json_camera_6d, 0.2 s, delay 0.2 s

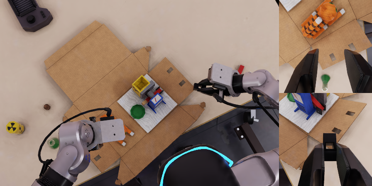R 176 -17 867, -75 7 66, 17 -94 29, 17. L -107 112 795, 17 14 98, 16 97 -17, 36. Camera 918, 0 -22 -98
{"right": {"position": [0.176, -0.017, 0.867], "rotation": [-0.643, -0.333, -0.690, 0.175, -0.941, 0.291], "gripper": 0.017}, "left": {"position": [-0.107, 0.112, 0.795], "rotation": [0.972, -0.186, -0.140, 0.161, 0.972, -0.172], "gripper": 0.036}}

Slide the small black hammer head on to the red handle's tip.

{"right": {"position": [0.133, 0.022, 0.817], "rotation": [-0.575, -0.332, -0.748, 0.179, -0.943, 0.281], "gripper": 0.000}, "left": {"position": [-0.107, 0.112, 0.795], "rotation": [0.972, -0.187, -0.140, 0.162, 0.972, -0.173], "gripper": 0.036}}
